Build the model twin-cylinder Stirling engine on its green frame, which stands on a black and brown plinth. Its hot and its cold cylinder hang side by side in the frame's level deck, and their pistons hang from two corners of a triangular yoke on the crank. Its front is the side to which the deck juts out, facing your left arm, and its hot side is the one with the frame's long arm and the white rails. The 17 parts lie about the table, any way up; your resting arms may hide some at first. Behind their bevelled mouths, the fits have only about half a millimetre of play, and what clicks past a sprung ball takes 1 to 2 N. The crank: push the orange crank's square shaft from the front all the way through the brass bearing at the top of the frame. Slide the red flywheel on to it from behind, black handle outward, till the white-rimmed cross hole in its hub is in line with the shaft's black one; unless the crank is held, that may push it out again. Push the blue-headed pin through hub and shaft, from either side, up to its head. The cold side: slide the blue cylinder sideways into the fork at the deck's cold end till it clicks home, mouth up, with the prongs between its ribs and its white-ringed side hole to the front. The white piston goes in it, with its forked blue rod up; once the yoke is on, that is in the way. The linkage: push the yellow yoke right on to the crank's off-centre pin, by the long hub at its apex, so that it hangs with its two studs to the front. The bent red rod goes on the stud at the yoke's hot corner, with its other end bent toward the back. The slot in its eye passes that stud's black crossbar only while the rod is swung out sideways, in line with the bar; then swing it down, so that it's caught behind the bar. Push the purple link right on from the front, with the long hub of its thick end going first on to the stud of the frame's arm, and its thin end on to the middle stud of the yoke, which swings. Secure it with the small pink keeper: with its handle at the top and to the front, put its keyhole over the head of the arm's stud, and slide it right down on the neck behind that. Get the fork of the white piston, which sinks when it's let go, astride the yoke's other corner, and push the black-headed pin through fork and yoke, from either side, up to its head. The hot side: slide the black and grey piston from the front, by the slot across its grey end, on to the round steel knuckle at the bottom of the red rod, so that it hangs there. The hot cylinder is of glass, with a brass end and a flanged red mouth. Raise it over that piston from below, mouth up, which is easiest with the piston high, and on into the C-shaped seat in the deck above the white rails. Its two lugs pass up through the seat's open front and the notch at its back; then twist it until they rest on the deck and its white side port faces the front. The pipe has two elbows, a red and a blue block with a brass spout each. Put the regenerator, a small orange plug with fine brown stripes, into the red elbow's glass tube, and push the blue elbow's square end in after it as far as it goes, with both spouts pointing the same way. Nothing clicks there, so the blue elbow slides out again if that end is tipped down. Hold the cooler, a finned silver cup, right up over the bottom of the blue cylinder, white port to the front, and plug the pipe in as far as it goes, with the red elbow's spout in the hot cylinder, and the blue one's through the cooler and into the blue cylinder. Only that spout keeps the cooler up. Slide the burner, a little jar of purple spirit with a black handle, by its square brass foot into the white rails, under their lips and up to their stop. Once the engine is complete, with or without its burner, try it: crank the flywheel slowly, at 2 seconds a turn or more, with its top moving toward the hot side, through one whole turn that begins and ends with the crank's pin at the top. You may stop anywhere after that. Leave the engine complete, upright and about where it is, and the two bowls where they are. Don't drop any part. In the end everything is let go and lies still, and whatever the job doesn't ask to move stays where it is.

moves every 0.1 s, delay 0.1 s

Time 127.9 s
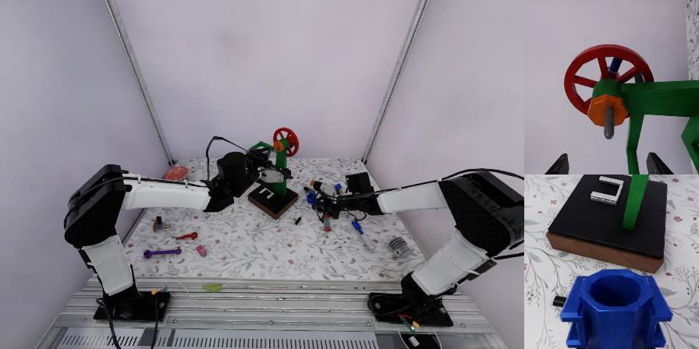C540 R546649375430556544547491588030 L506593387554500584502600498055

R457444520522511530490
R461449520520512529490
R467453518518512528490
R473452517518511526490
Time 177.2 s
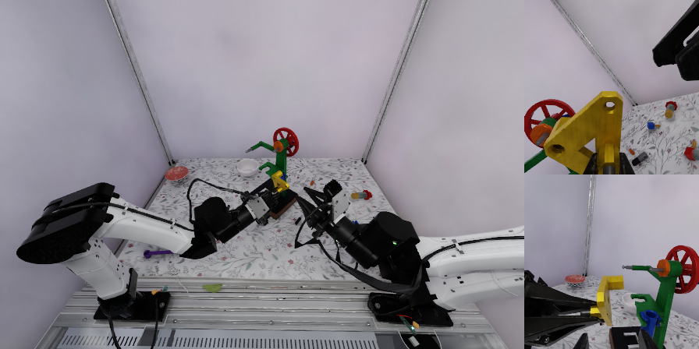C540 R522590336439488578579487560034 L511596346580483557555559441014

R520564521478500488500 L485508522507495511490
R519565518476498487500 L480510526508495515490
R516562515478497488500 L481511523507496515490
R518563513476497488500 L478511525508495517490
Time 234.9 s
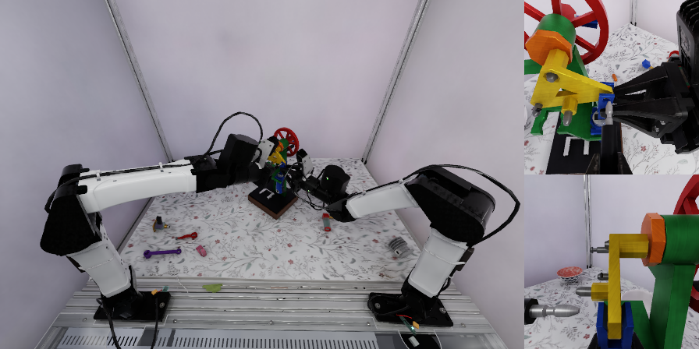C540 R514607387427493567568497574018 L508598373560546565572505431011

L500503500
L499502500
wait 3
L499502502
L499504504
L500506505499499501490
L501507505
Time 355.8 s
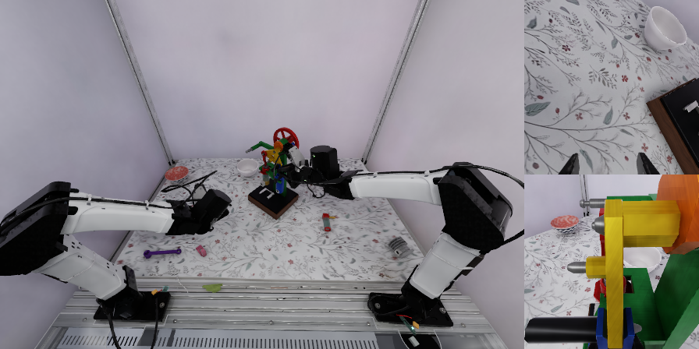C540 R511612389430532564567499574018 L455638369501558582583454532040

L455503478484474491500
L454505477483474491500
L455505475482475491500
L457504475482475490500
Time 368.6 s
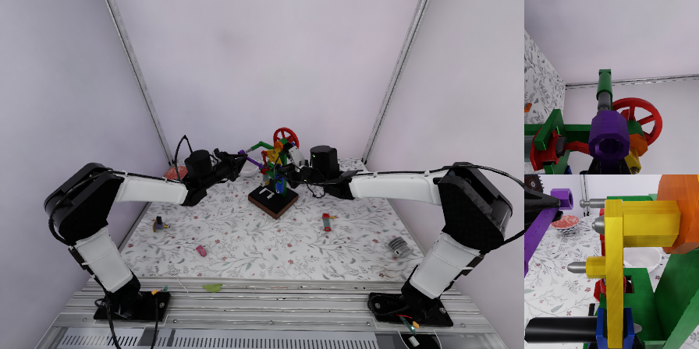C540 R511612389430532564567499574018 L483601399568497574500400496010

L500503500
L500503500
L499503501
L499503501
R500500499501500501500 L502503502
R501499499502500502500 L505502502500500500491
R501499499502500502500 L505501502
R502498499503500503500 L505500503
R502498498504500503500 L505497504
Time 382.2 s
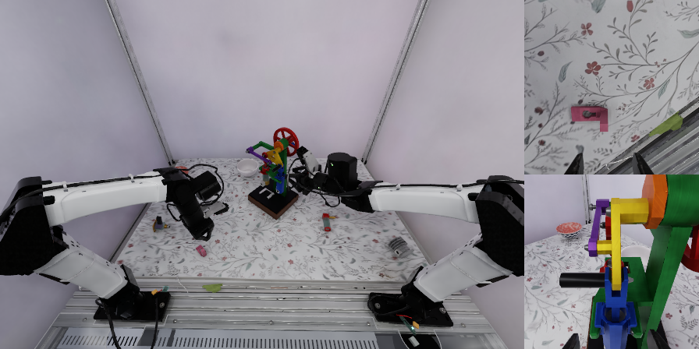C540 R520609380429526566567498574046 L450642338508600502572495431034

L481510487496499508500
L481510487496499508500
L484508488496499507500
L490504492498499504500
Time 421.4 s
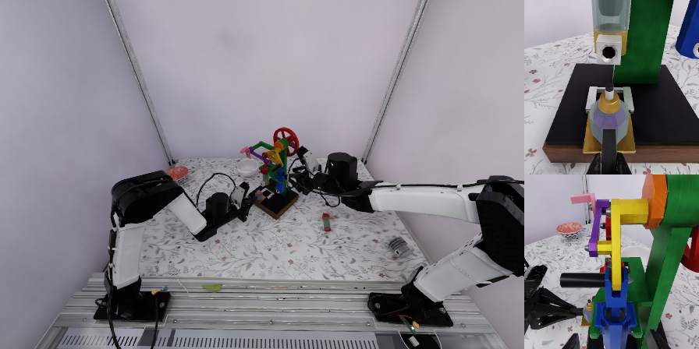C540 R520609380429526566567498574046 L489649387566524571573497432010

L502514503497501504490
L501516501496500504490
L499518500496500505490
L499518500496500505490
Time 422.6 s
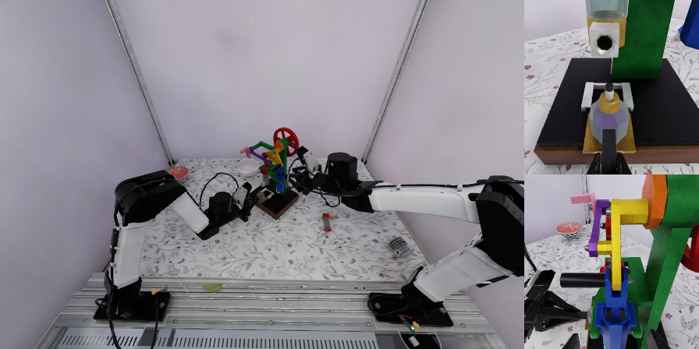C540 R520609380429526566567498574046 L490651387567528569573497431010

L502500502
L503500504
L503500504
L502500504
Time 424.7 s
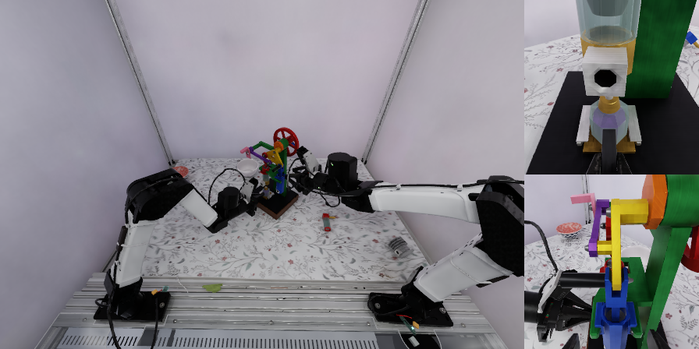C540 R520609380429526566567498574046 L496651395566527570573498432010

L503499503
L503499503
L503498503
L503498503
L503499503
L503499503
L503499503
L503499503
L503498503
L503499503
L503498503
R508509494495506499500 L502499501500500500509
R516520487490511497500 L502500498
R524529481485516495500 L501500498500500500528
R530536478482519494500 L501500499500500500528
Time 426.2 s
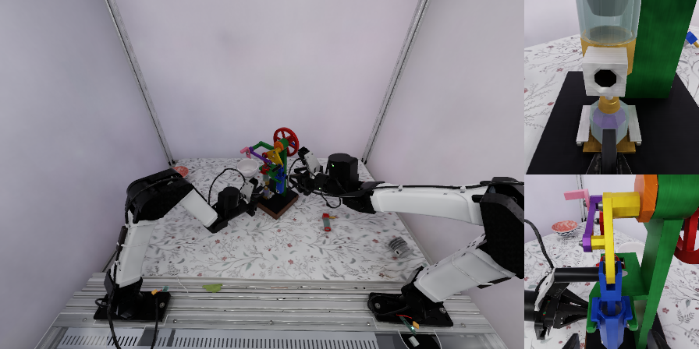C540 R522611379432528568571500571046 L496651395566527570573498432015

R533539479480522494500 L498500496500500500518
R535544480479523493500 L495499493
R537547480478524492500 L491498488
R538547479478524492500 L487498484
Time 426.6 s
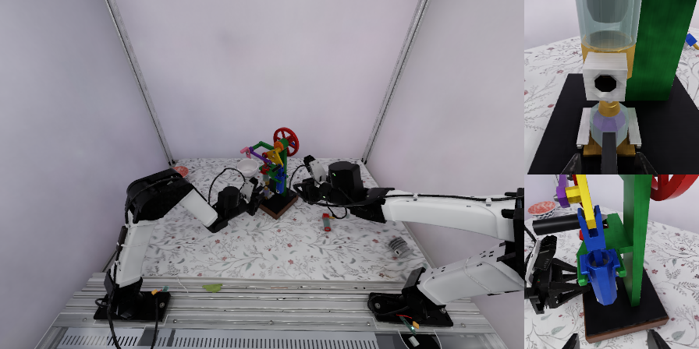C540 R529618373446542573582506558046 L496651395567526570573498432037

R540547478478524492500 L480495476
R540547477478524492500 L476485472
R541547475478524491500 L482480478
R541546474479524491500 L490480487502500498500
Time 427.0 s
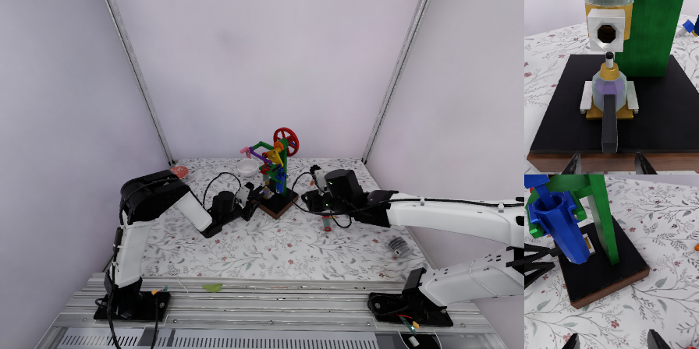C540 R537628369462558572591511539046 L491653389566529569573498432037

R542545474479524491500 L496487494
R542543474480524491500 L495495494
R541541475481523490500 L496496493
R537538476482521490500 L496496493
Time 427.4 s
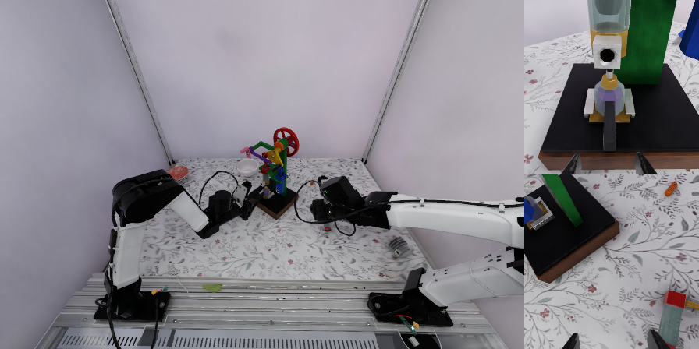C540 R546637363479572566598511518046 L490650388566527570573498432037

R533534479484518491500 L496497495
R525525484489514492500 L496498497
R522519487491512493500 L498501499
R520517489493510493500 L499503499
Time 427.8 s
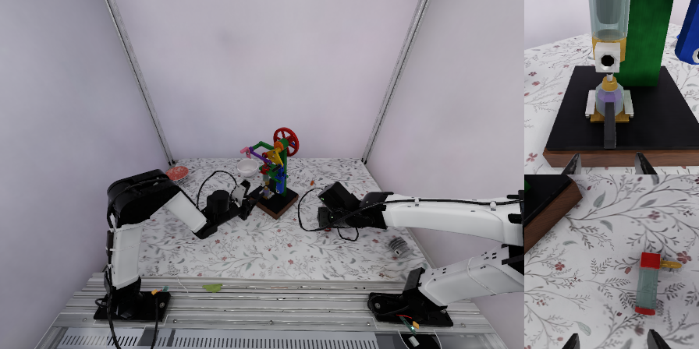C540 R553645358492581558600508503046 L489648387566526570573498432037

R519516489493509493500 L499503500
R518515490494508493500 L499503500
R517514491494508493500 L499503500
R517514491494507493500 L499503500
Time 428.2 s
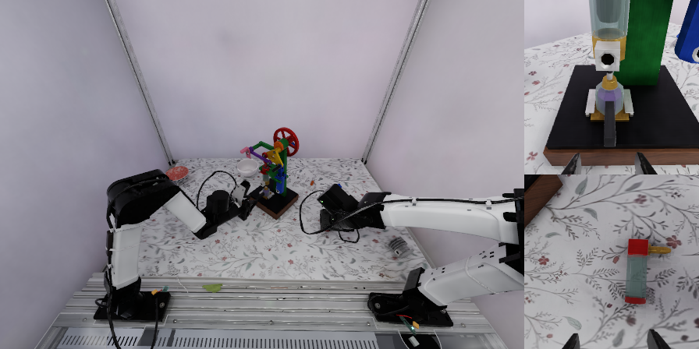C540 R555648357496584554600507496046 L489648387566526570573498432037

R517514491494507493500 L499502500
R516512491494506493500
R514510492495505493500
R513509494496504494500
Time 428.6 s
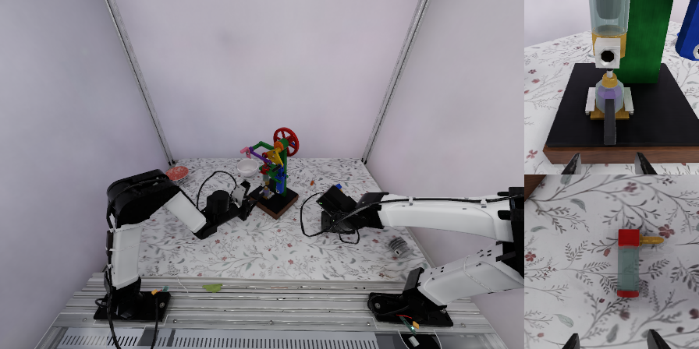C540 R557650355500586551600505492046 L489648387566527570573498432037

R511506495497503494500
R510505496498503495500
R510505496498502495500
R509505496498502495500
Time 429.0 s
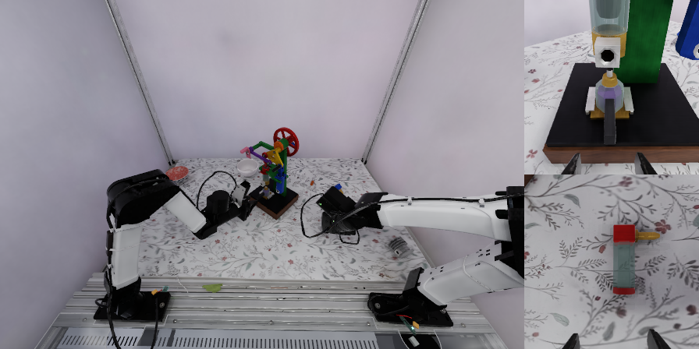C540 R557651355501587550599504491046 L489648387566527570573498432037

R509505497498502495500
R507504498499502496500
R505501499
R502499500
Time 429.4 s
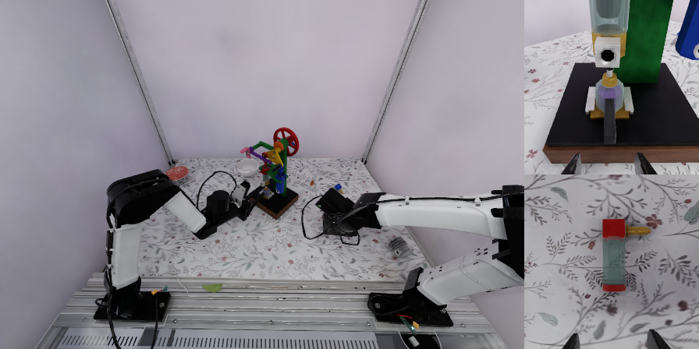C540 R559652354505587548599500489046 L489648387566527570573498432037

hold
hold
hold
hold
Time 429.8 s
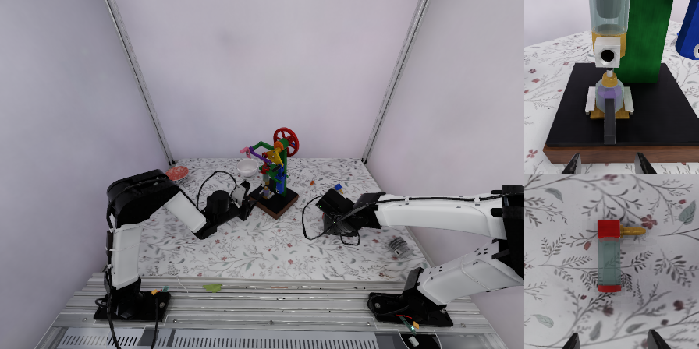C540 R560652354506587548599499488046 L489648387566527570573498432037

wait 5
R499508504507499499500
R499518508513499498500
R500526511519499497500
R499528513520500497500
R497518515518500499500
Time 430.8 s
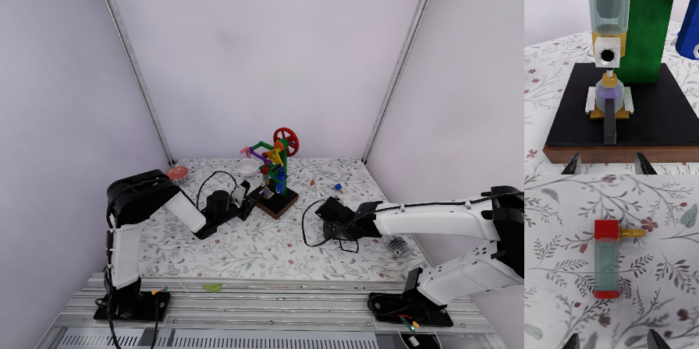C540 R561658354508582556599497489046 L489648387566527570573498432037

R495510519515501501500
R496507519513501502500
R498509516510500501500
R501510510507500499500
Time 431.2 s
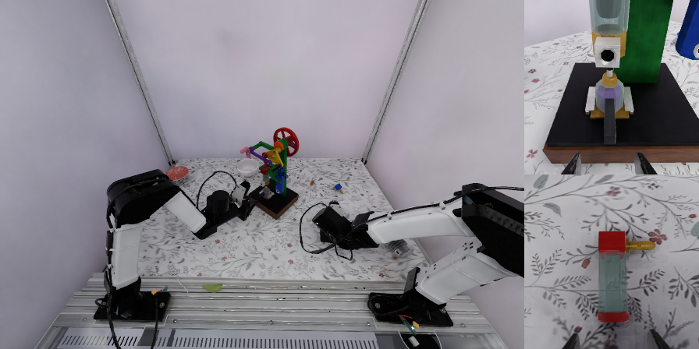C540 R560662358508575566599499488046 L489648387566527570573498432037

R501508508505499499500
R502506509503499499500
R504509508
R506511508
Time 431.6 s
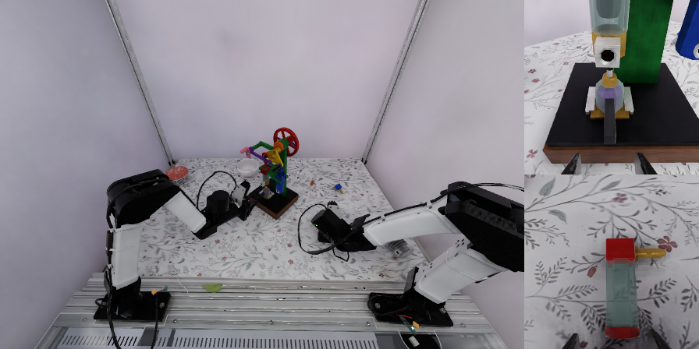C540 R559663361507572569599501489046 L489648387566527570573498432037

R506512507
R505511504
R504508502
R504507500
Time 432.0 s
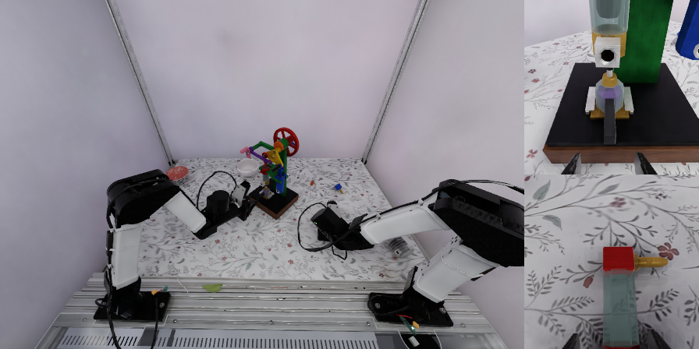C540 R559665363508571570599500488046 L489648387566527570573498432037

R504507499
R504507499
R505508498
R504507498
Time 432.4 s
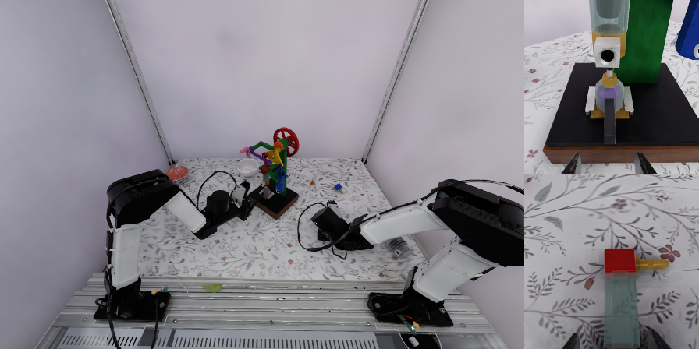C540 R560665363508571570599500489046 L489648387566527570573498432037

R502505499
hold
hold
hold
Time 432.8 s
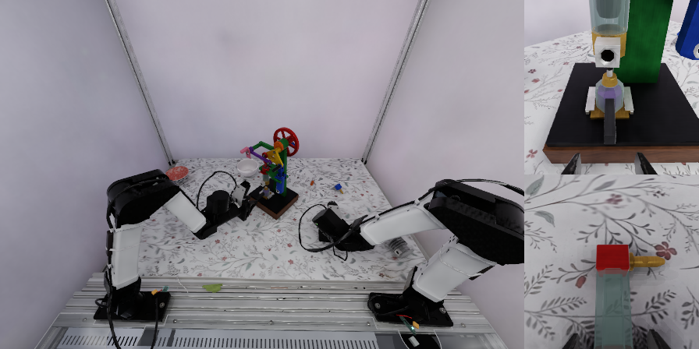C540 R561666363509571570599498489046 L489648387566527570573498432037

hold
hold
R500501499500500500460
R500500499500501500460
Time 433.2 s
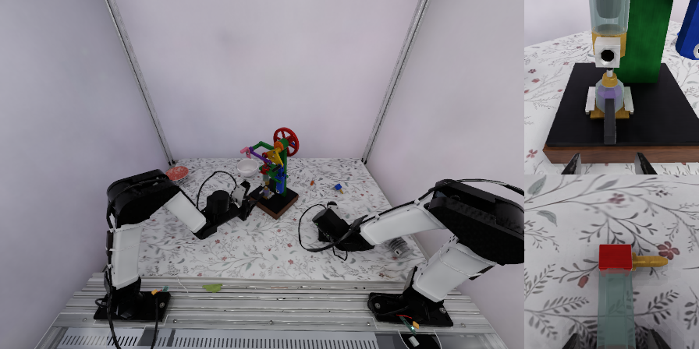C540 R560666363508571570599499490039 L489648387566527570573498432037

R500500499500501500469
R500500499500501500476
R500500499500500500476
R500500499500500500476
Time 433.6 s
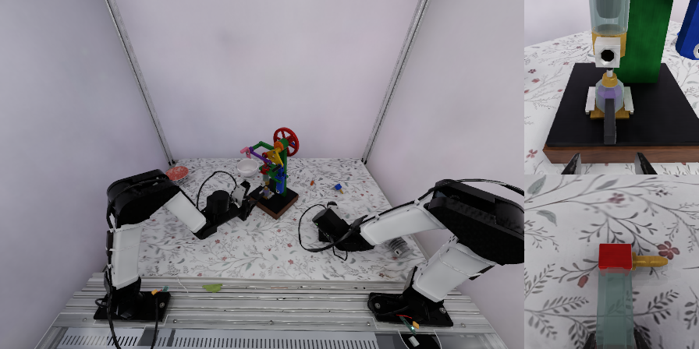C540 R560666363508571570599499489024 L489648387566527570573498432037

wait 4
R501492500 L500495491507503503500
R501484500 L500489483514505507500
R489475500498497500490 L501484477519507509507
R475466500497493500490 L505474476522509508507
R466463504498492502490 L506469482522508505505
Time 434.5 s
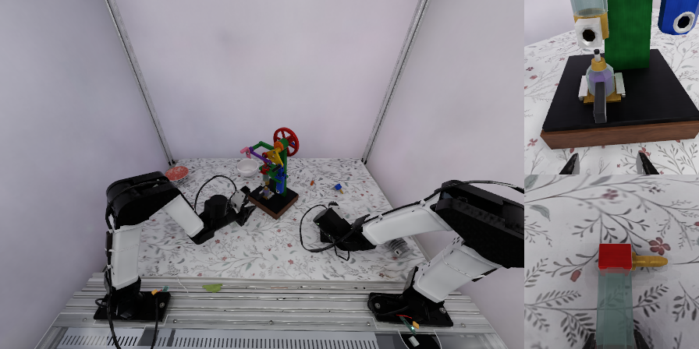C540 R561665362510573568599496490024 L488650381567528568569507428042

R458461503498490503490 L505470484522507505500
R460464500497490502490 L505473483521507506500
R460464498496489501490 L505476481520508506500
R458462497496489501490 L505475480521508506506
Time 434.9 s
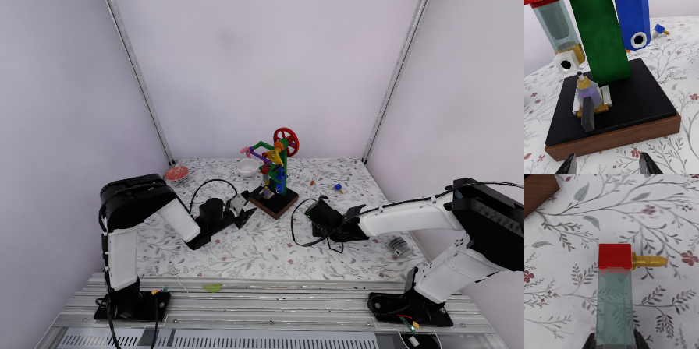C540 R550657361503575566600497499024 L489645376571521567563524426044

R458463495496489500490 L504474481521508506506
R460466493495489499490 L504475480521507506500
R461468491494489498490 L505475479521508506500
R462468489494489498490 L505475479521508506500
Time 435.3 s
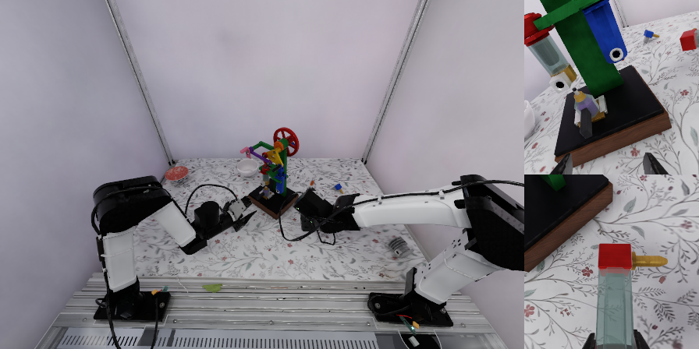C540 R538647360496578563600499508024 L489641371574516565556540427050

R463468489495489498490 L505477479520508506500
R463467486495488499490 L505477478520509506507
R464467485494488498490 L506477477520509506507
R465467485494488498490 L505478477520509506505
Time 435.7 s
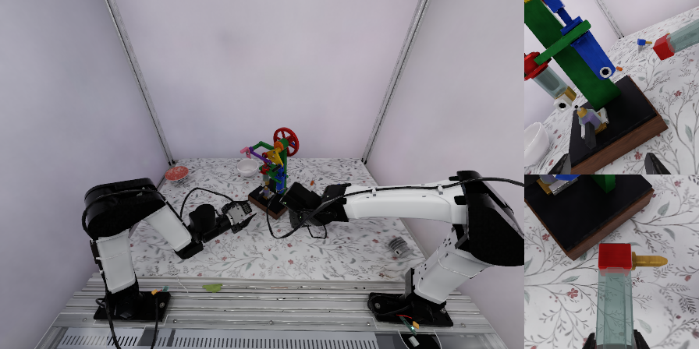C540 R526639356491581558598499518024 L489637365577512563548555431054

R465466483494488498490 L505479477520509507500
R466467480494487498490 L505479476520509507500
R468468478494487498490 L505480477520509507500
R469468475494486498490 L505481476519509507507
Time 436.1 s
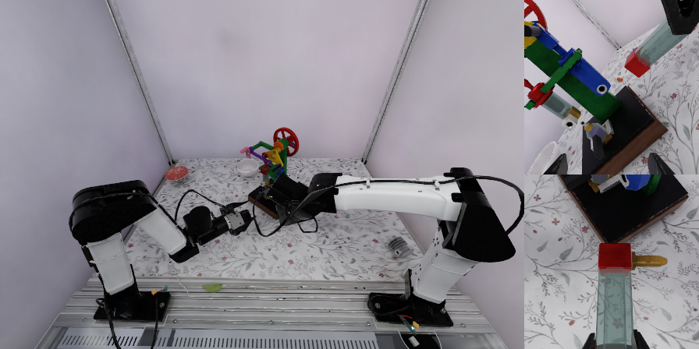C540 R515631351486584552596499528024 L489633360580508559539568438056

R471470474494486498490 L505483477519509507507
R473472474494486497490 L505485477518509507500
R481478480495489498490 L505488482514508506500
R490485487497493498490 L504489480515508507500
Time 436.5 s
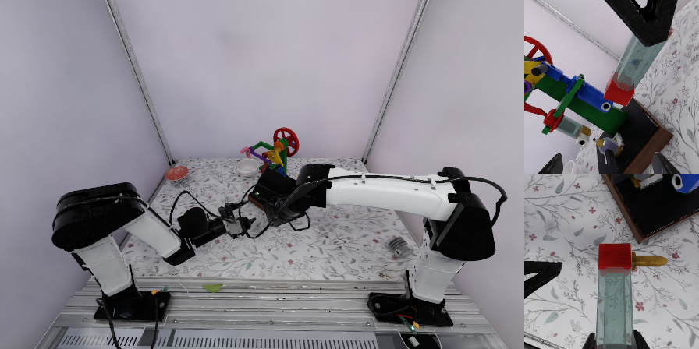C540 R506624343481587545592500539024 L490628354584503554531580448063

R498490493498495499490 L504490479515508507500
R498490496499496500490 L504492477515508509500
R496489499500497501490 L504497482511507507500
R495488500501497502490 L504499485510506507506
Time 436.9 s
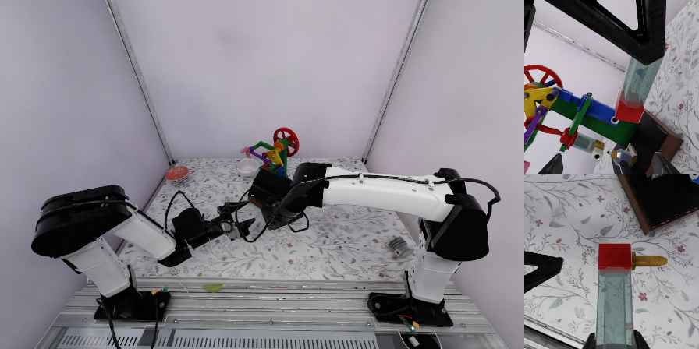C540 R506624340483589541591498542024 L490623349587500550525587458063

R494487501501497503490 L504502486508505507506
R494488501501498503490 L504502486508505507500
R496491500 L503499485508506507500
R498495500 L503499486508505506500
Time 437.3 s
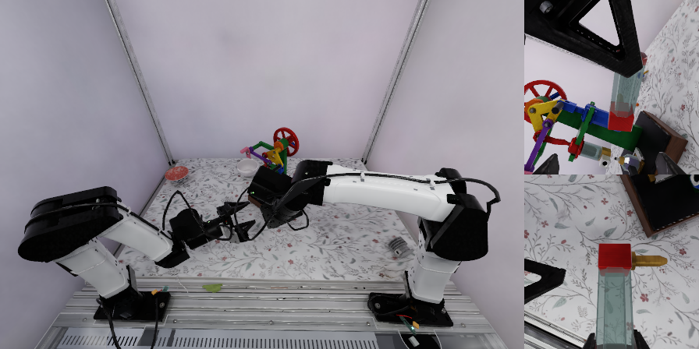C540 R504622340481589541590499544024 L490622347588499547520591464068

L503501486507505507500
L503503488506505506500
L503506491503504505500
L503506494502503504500
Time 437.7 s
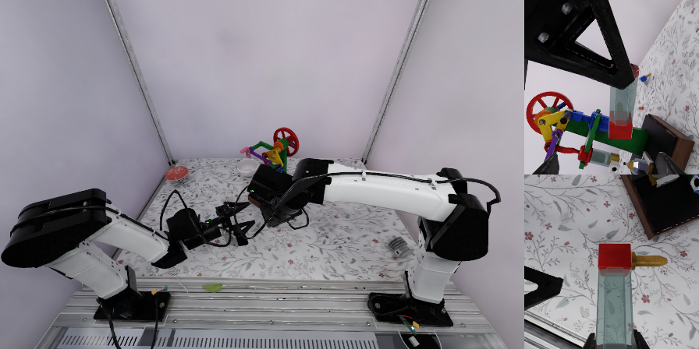C540 R504621340480589542590499544024 L490620344589499545516594470068

L503507495501503504500
L503507495500503504500
L503506495500503503500
L502505496500502502500
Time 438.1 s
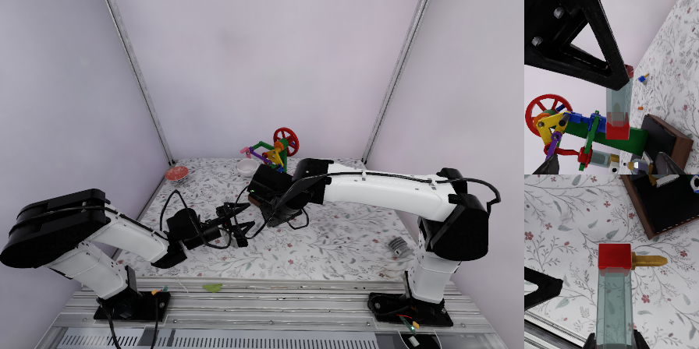C540 R504621340480589542590499544024 L491621344590500544514595471068

L502502497
L501501498
hold
hold
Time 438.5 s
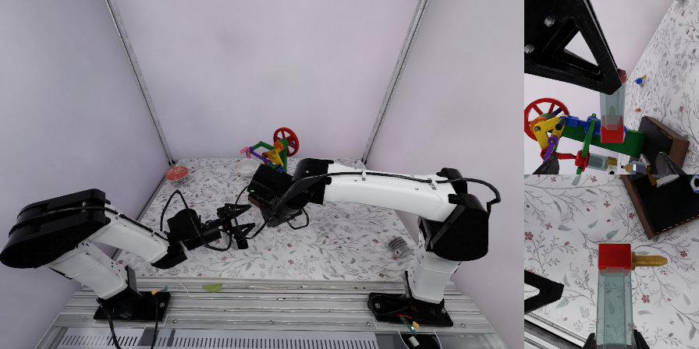C540 R504621340480589542590499544024 L491621343591501542512595471068

hold
L505501503
L510501505
L516501507
L520499510
L522494512
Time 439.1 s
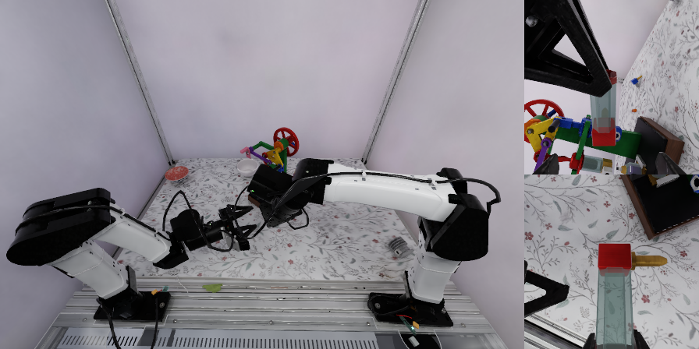C540 R504621340480589542590499544024 L493623343591503542510595470068

L521493513
L515494511
L514495510
L513496510
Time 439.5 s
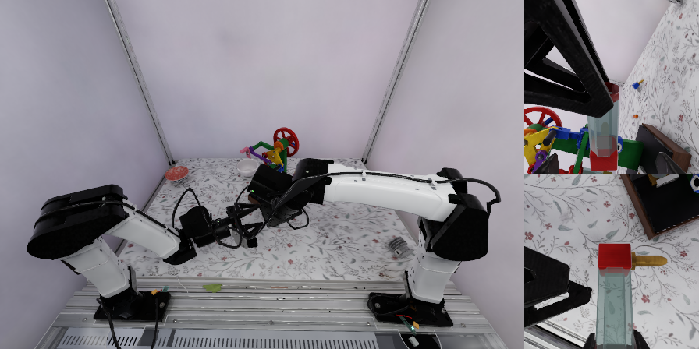C540 R504621340480589542590499544024 L498623345591503541510595470068

L514495511
L512495509
L510496509
L511496509
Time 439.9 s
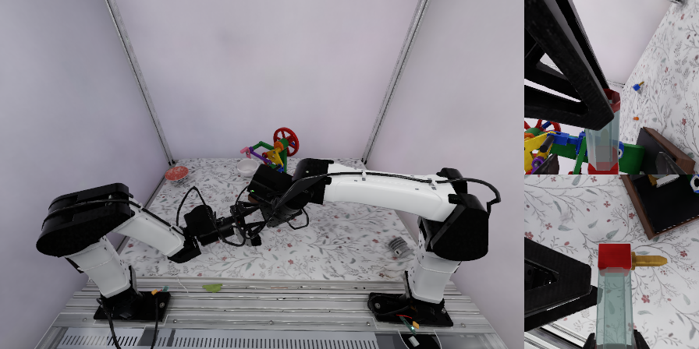C540 R504621340480589542590499544024 L500623346592503540510595470068

L512496510
L513497511
L510497509
L507497509
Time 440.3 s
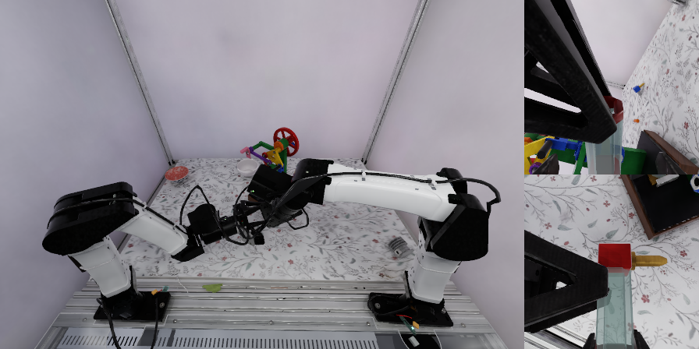C540 R504621340480589541590499544024 L503622346592502540510595470068

L505497507
L504496507
L504496507
L504496507
L504496507
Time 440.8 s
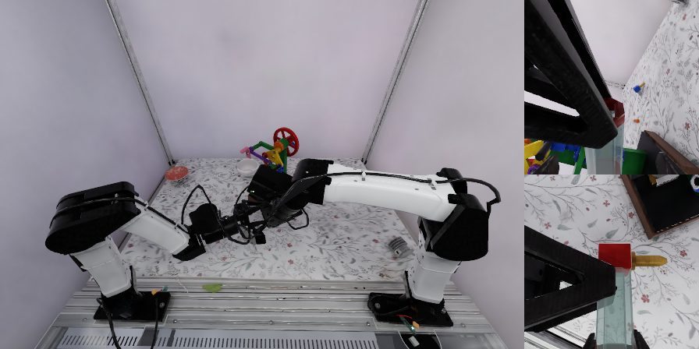C540 R504621340480589541590499544024 L504622347591502540511595471068

L502499504
L501500502
hold
hold
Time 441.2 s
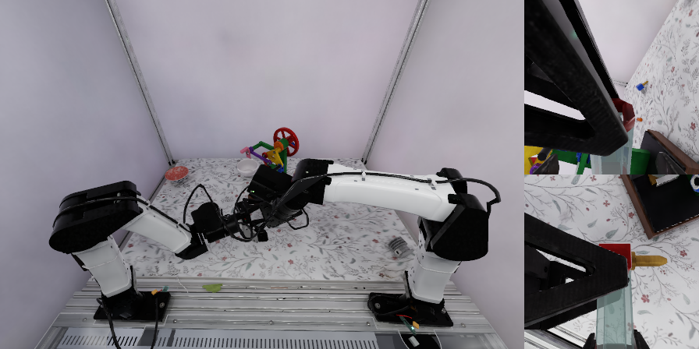C540 R504621340480589541590499544024 L504622349591502542512595471068

L500499500500501500460
L500499500500501500460
L500499499500501500460
L500499500500501500470
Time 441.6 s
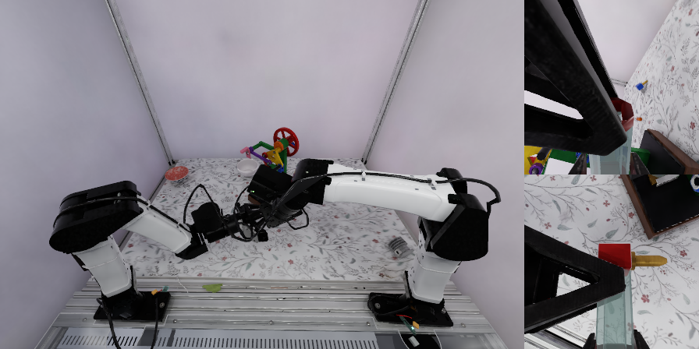C540 R504621340480589541590499544024 L504622349591502542512595471027

L500499500500500499476
L500499500500500499476
L500499500500500499476
hold
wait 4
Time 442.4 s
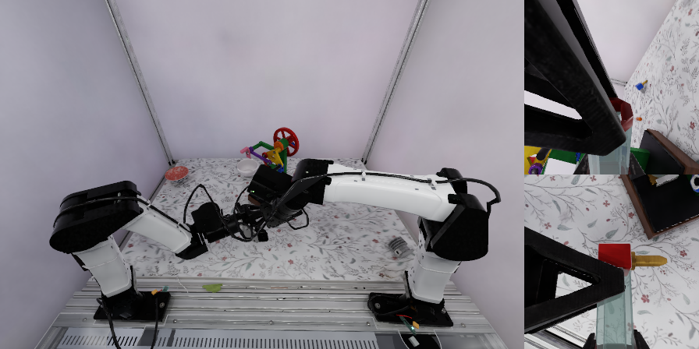C540 R504621340480589542590499544024 L504622349591502542512595471024

hold
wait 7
R500499500500500500514
R500499500500500500510
R500499500500500500510
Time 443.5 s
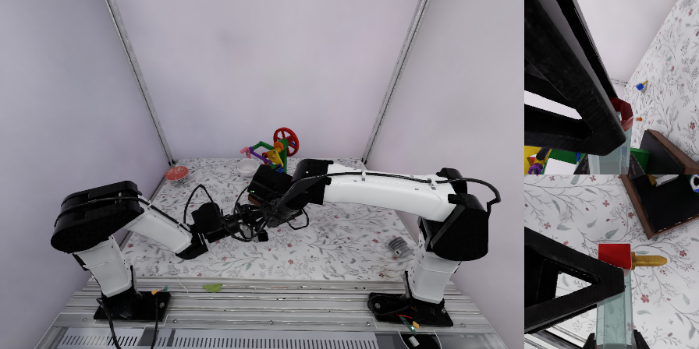C540 R504621340480589542590499544029 L504622349591502542512595471024

L499498500
L499498500
L499498500
R500498498
R501496497
R501493496
R503490496
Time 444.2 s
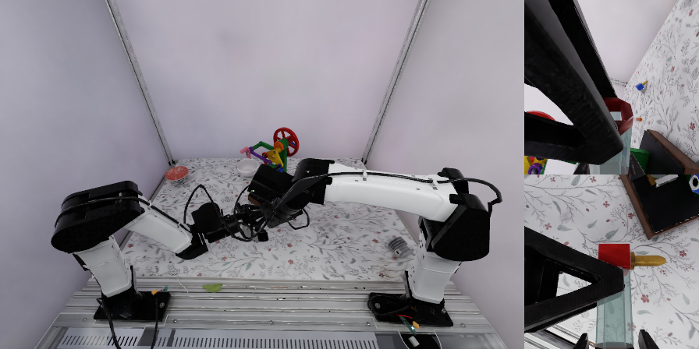C540 R504621340480589542590499544034 L504622349591502542512595471024

R503485493
R504481491
R510474495501502500500
R517469500501505500500
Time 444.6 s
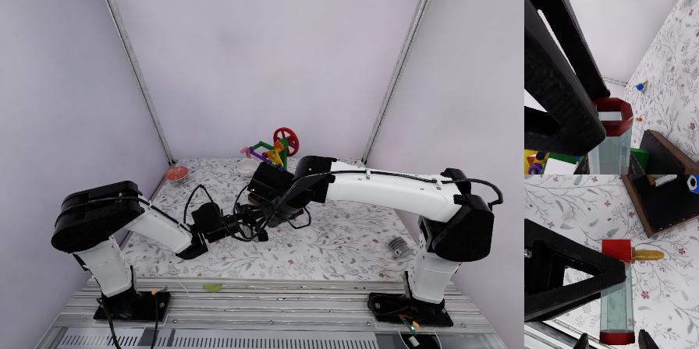C540 R504618338480589541590500544034 L504622349591502542512595471024

R524479516503508500500
R527492528504511499500
R531505540505513498500
R532517545505514497500
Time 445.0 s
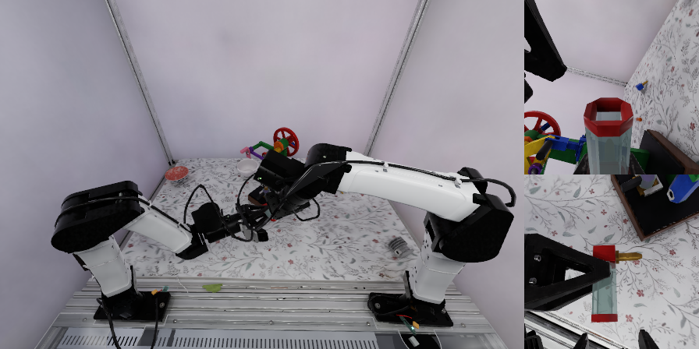C540 R508611341479587544592502539034 L504622349591502542512595471024

R528522545505513497500
R524520543506511499500
R523518543507510500500
R524518543507510501500
